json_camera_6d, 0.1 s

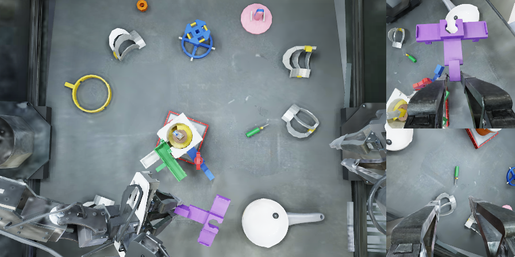R 265 44 479, -49 8 87, -58 -77 -25, 37. L -32 153 522, 75 11 65, -34 91 24, 13. Camera 721, 0 -6 -100
{"right": {"position": [0.265, 0.044, 0.479], "rotation": [-0.654, 0.627, -0.423, -0.579, -0.775, -0.254], "gripper": 0.037}, "left": {"position": [-0.032, 0.153, 0.522], "rotation": [0.562, 0.405, -0.721, -0.342, 0.908, 0.244], "gripper": 0.013}}

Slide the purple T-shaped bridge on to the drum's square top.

{"right": {"position": [0.284, 0.051, 0.474], "rotation": [-0.682, 0.602, -0.415, -0.583, -0.790, -0.187], "gripper": 0.037}, "left": {"position": [-0.062, 0.143, 0.523], "rotation": [0.702, 0.198, -0.684, -0.133, 0.980, 0.147], "gripper": 0.000}}
